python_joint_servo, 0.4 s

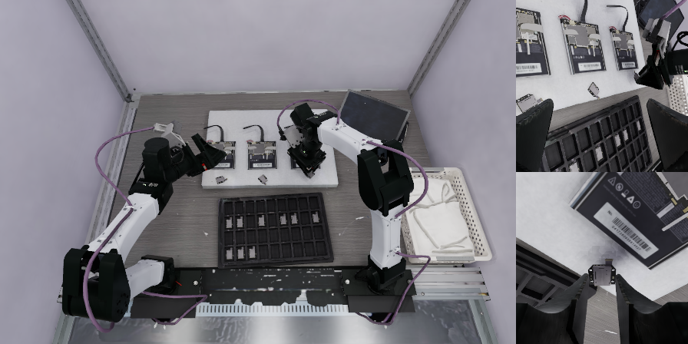R joints 26 118 90 -54 -2 -16, 353 -134 53, 11 11 -99, 68 -74 0, 24. L joints -8 65 36 6 24 -38, 328 167 187, 77 -53 -36, -16 -70 70, 89. Camera -168 15 963, 50 2 -87, 0 -100 -2
right.servo_j([0.452, 2.063, 1.579, -0.943, -0.042, -0.286])
right.gripper.move(0.024)
left.servo_j([-0.132, 1.136, 0.626, 0.097, 0.427, -0.658])
left.gripper.move(0.089)

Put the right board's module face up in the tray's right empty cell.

right.servo_j([0.455, 2.103, 1.584, -0.944, -0.039, -0.284])
right.gripper.move(0.013)
